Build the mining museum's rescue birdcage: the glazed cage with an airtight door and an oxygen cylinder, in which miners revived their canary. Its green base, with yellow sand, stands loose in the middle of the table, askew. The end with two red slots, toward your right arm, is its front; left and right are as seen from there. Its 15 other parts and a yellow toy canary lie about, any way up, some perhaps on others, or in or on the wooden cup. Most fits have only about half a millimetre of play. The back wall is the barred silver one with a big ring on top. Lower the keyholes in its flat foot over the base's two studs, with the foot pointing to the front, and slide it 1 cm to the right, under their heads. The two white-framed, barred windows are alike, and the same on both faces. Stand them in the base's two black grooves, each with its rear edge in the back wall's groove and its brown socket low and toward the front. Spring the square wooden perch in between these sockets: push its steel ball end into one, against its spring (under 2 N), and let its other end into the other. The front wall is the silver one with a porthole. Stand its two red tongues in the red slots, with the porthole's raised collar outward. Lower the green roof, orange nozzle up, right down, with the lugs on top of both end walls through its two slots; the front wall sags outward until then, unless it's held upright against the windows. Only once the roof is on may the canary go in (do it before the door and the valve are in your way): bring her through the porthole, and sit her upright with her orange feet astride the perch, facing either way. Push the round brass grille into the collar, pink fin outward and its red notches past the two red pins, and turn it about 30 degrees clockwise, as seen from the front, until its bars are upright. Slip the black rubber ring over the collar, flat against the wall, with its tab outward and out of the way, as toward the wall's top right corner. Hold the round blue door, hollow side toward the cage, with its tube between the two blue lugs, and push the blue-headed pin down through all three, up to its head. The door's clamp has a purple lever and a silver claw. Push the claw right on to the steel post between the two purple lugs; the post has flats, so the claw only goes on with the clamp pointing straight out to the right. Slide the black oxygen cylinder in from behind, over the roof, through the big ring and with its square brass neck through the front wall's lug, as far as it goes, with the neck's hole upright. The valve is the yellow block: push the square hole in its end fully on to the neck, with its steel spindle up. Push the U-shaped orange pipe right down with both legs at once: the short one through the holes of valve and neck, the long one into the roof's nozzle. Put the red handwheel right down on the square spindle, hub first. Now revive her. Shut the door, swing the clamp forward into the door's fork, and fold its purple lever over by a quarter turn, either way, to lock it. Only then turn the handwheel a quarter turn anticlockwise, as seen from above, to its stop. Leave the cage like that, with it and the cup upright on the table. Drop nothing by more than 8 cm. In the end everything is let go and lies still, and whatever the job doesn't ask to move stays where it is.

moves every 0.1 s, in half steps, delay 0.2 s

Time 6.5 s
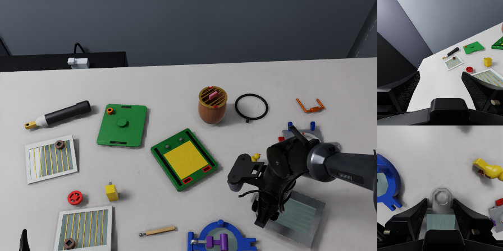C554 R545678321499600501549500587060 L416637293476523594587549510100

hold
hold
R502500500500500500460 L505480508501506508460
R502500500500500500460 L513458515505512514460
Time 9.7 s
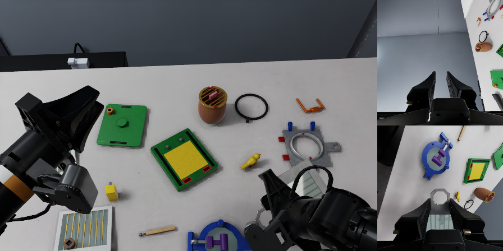C554 R540649305488592537448462577042 L469586323557498582494600507024

R490456475521452494490 L598520500516540527500
R490456475520452496490 L597522494516540525500
R493466483516466497490 L569516493511530517500
R493466483516466497490 L567522489511528517500
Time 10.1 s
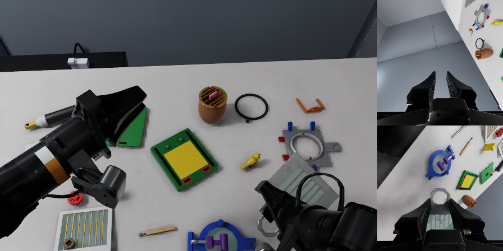C554 R539644301481589541432458560042 L482589325570502571481597516024

R492464479514464497490 L573528488513532519500
R493468483512470499490 L561524489511526515500
R491470483512474499490 L563530485511530515500
R491470485510476501490 L570534481511532517500
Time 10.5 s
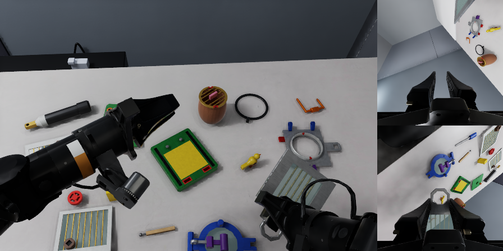C554 R538640298475586544419456540042 L495593325582507557473593527024

R491474487510480503490 L560528483509528513500
R493478493508486503490 L562536479509530515500
R494482496504492504490 L566542475509534515500
R494484498504494504490 L558538477507530513500
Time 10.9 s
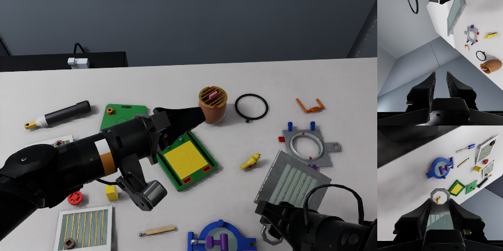C554 R538638296471585544415456529042 L504598323588511545470588536024

R494484498504496504490 L559544471507532513500
R496484498 L561548469509534513500
R496488500 L555544470507530511500
R496490500 L549546470507530511500
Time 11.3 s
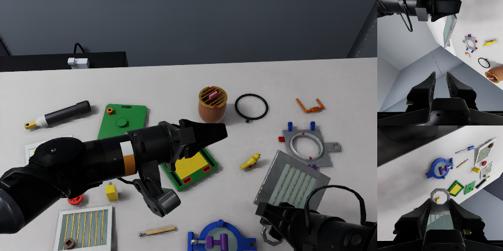C554 R537637296470585544414456527042 L513605320593517531470584544024

R496492500 L545544469505528510500
R496494500 L543542469505526508500
L536536473504524506500
L526524480504516504500
